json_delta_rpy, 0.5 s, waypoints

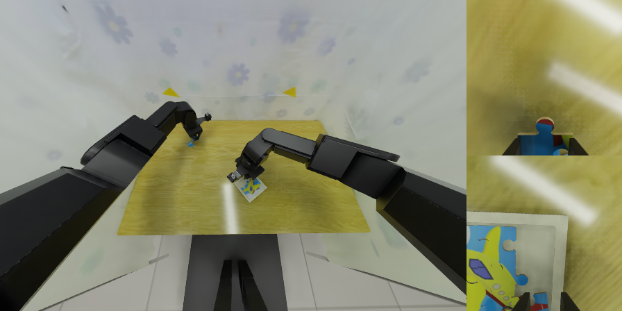R 419 -31 62, -13 15 -98, 76 65 0, 17. L 646 216 41, 1 0 -100, -82 -58 0, 27. Base. Camera 218 25 596, 49 -1 -87, 0 -100 1

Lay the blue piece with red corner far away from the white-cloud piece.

{"right": {"position": {"x": -1.1, "y": 0.9, "z": -1.4}, "rotation": {"roll": 0.0, "pitch": 0.2, "yaw": -0.1}, "grip": 0.18}, "left": {"position": {"x": -29.4, "y": -77.9, "z": 4.8}, "rotation": {"roll": -0.8, "pitch": 0.2, "yaw": -18.3}, "grip": 0.22}}
